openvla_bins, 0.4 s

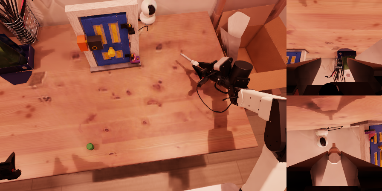R 231 -129 792, -67 -51 55, -74 57 -36, 24. L -422 187 550, -13 -43 89, -99 14 -8, 56. Camera 752, 0 -40 -91

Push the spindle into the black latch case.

95 131 112 112 121 150 0 128 128 128 128 128 128 160
